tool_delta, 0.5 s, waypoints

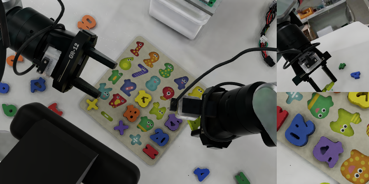R 133 758 73, -45 89 -5, 11 12 99, 40. L -68 635 144, 85 -1 -53, -48 41 -78, 52. Camera 826, 0 98 18, 100 0 0

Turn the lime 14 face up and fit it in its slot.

R616462506508567543489 L500500499500500500501
